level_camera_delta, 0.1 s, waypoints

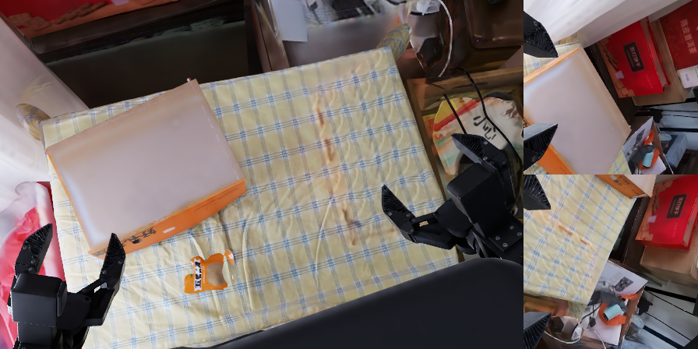R 209 770 173, -36 65 67, 80 -16 58, 108. L -235 767 67, 2 60 80, 98 15 -14, 78. Camera 935, 0 98 19, 100 0 0

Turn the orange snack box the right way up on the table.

R473500511503482494500 L484503505500514512476
